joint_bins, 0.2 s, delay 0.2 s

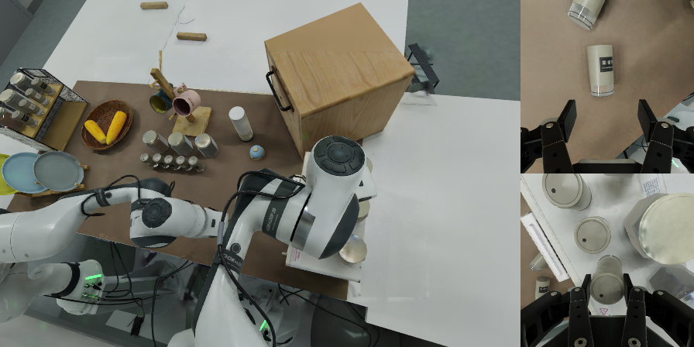R joints 17 -25 -40 -122 -16 99 9, 390 -591 274, -3 1 -100, -41 -91 0, 40. L joints -54 29 -16 -88 6 130 -28, 311 -306 113, 6 -21 -98, -67 -74 11, 68. Camera 246 -572 936, 31 23 -92, 20 -96 -17

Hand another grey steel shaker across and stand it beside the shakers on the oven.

128 128 128 129 128 127 128 2 129 127 128 127 128 129 128 196
